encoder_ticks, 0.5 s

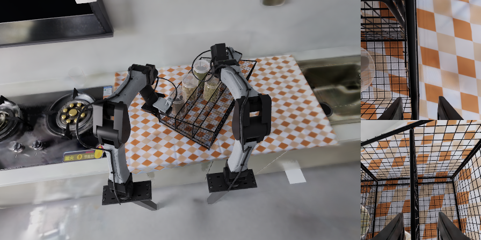R joints 3 103 85 -38 29 34, 459 -287 178, 52 -46 -72, -64 -76 2, 31. L joints -20 116 98 -80 20 110, 313 52 113, -24 -29 -93, -78 62 1, 32. Camera -152 -7 891, 48 -3 -88, -11 -99 -2
2083,3218,3017,1616,2376,2430,31,1819,3364,3162,1137,2281,3296,32

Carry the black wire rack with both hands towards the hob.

2069,3248,3014,1669,2352,2400,32,1806,3363,3119,1200,2280,3274,32
